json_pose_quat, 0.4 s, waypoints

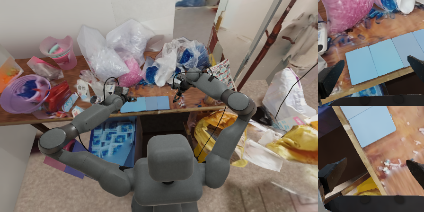R 589 -131 144, 13 25 -96, 88 -47 0, 100. L 588 211 184, 60 -16 -79, -26 -97 0, 100. Camera -126 45 1255, 50 -3 -86, -7 -100 0
{"right": {"position": [0.589, -0.131, 0.144], "rotation": [0.074, -0.849, -0.510, -0.119], "gripper": 0.100}, "left": {"position": [0.588, 0.211, 0.184], "rotation": [0.043, 0.937, -0.123, 0.324], "gripper": 0.100}}

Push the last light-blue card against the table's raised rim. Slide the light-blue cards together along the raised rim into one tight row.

{"done": true}
